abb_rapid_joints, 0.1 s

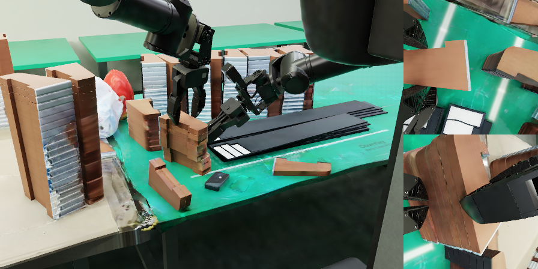R joints -30 -7 63 -59 -10 7 31, 390 178 57, 13 81 -58, 99 -16 0, 6. L joints -57 59 -88 -112 134 8 67, 384 218 134, 20 5 -98, 29 -96 1, 55. Camera -537 591 524, 83 -38 -40, -42 -91 -1
T_ROB_R: MoveAbsJ [-30.4,-7.4,62.6,-59.3,-10.0,7.2,31.3], vmax, fine, tool0;
T_ROB_R: g_MoveTo 5.6;
T_ROB_L: MoveAbsJ [-57.2,58.6,-88.4,-111.7,133.6,7.6,67.0], vmax, fine, tool0;
T_ROB_L: g_MoveTo 55.1;

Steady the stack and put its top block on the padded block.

T_ROB_R: MoveAbsJ [-30.5,-7.4,62.9,-59.2,-10.5,7.1,31.0], vmax, fine, tool0;
T_ROB_R: g_MoveTo 4.7;
T_ROB_L: MoveAbsJ [-57.3,58.6,-88.4,-111.6,133.7,7.7,67.1], vmax, fine, tool0;
T_ROB_L: g_MoveTo 39.6;
